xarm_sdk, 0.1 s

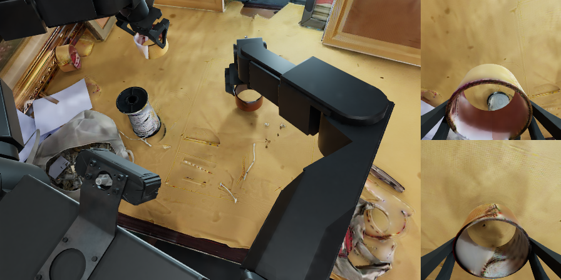R 641 35 74, 7 3 -100, 47 -88 0, 82. L 607 313 200, 9 0 -100, -7 -100 0, 83. Base. Camera 170 -177 759, 37 31 -88, 47 -88 -11
right.set_servo_cartesian([640.5, 34.9, 73.7, 179.7, -4.6, 28.1])
right.set_gripper_position(695)
left.set_servo_cartesian([606.8, 312.6, 200.4, -179.8, -5.1, -3.8])
left.set_gripper_position(705)
base.move(0.0, 0.0, 0.0)

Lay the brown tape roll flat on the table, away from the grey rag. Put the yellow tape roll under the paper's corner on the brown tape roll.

right.set_servo_cartesian([645.2, 44.5, 66.0, 179.8, -4.7, 27.9])
right.set_gripper_position(598)
left.set_servo_cartesian([609.3, 302.0, 201.3, -179.6, -5.1, -4.7])
left.set_gripper_position(605)
